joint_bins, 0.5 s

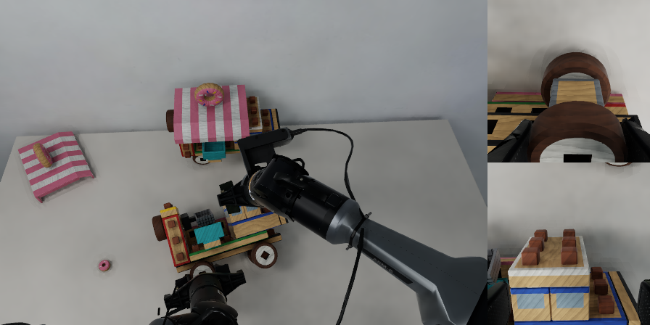R joints 47 101 -87 -19 57 40, 342 -17 188, 45 12 -89, 25 -97 0, 75. L joints -69 96 -46 49 51 60, 218 85 71, 57 14 -81, -26 96 -2, 51. Camera 14 15 800, 54 -3 -84, -5 -100 0

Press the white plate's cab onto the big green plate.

128 150 104 145 148 120 195 128 128 128 128 128 128 26
